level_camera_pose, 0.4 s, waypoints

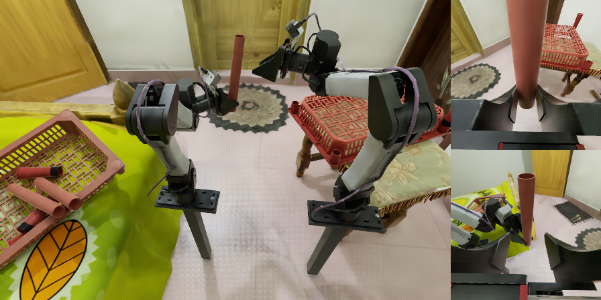R 84 400 731, -92 -10 38, 37 16 92, 71. L -9 539 747, 88 1 48, 48 -1 -88, 33. Camera 720, -5 73 68, 100 7 0
R521600433408490538537516592071 L498635437588501548548499412033

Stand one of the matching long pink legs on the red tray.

R501597441408492538536515592071 L498635437588501548548499412000
